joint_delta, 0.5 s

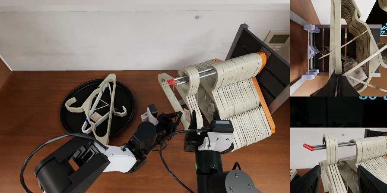R joints 56 37 30 23 58 -13, 243 -152 365, 99 -6 14, -6 -100 0, 52. L joints -46 111 47 63 -1 -90, 360 -123 178, 70 -71 -3, 3 -1 100, 3. Camera -7 -7 779, 60 2 -80, 1 -100 -1

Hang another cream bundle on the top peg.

L475603640474462497497
